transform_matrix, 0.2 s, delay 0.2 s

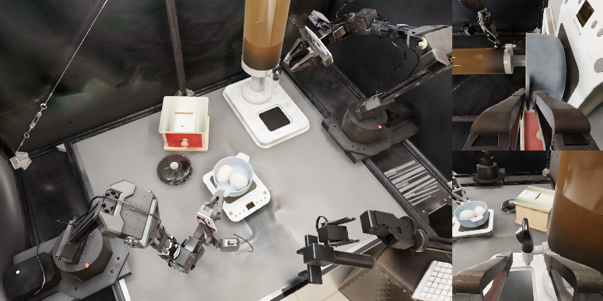R 216 -291 227, 5 90 -43, 100 -6 -1, 37. L -20 72 88, 58 -81 0, 2 1 -100, 4. Camera -411 264 977, 48 -26 -84, -46 -89 1
right matrix: 0.036 0.998 0.051 0.216 0.429 -0.062 0.901 -0.291 0.903 -0.010 -0.430 0.227; gripper: 0.037
left matrix: -0.813 0.018 0.582 -0.020 -0.582 0.008 -0.813 0.072 -0.019 -1.000 0.004 0.088; gripper: 0.004

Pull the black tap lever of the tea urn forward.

right matrix: 0.036 0.998 0.051 0.216 0.429 -0.062 0.901 -0.291 0.903 -0.011 -0.430 0.227; gripper: 0.036
left matrix: -0.812 0.010 0.583 -0.002 -0.583 0.003 -0.812 0.048 -0.010 -1.000 0.004 0.131; gripper: 0.000
